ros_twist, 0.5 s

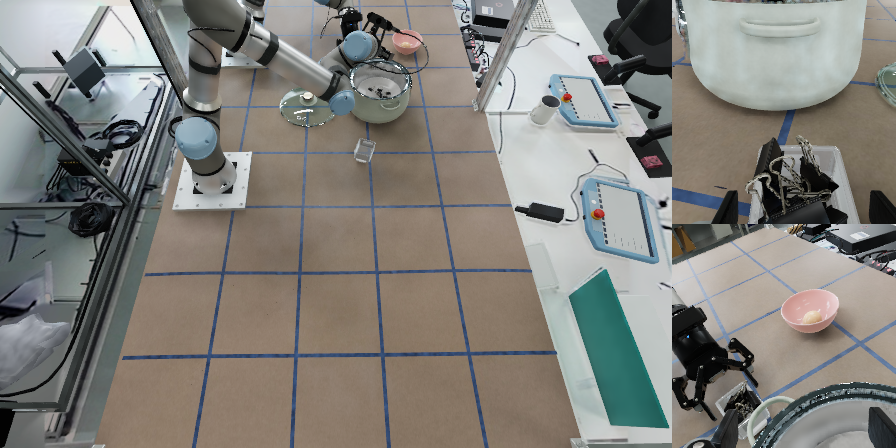R 577 55 222, 28 78 -56, 87 -46 -20, 88. L 518 243 31, 18 -87 -45, -98 -21 0, 88. Camera 429 -1113 1015, 0 48 -88, 100 0 0

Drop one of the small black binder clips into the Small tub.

right_twist: {linear: {x: 0.023, y: -0.067, z: 0.115}, angular: {x: 0.04, y: -0.32, z: 0.16}}
right_gripper: {position: 0.088}
left_twist: {linear: {x: -0.007, y: 0.032, z: 0.188}, angular: {x: 0.00, y: 0.00, z: 0.00}}
left_gripper: {position: 0.088}
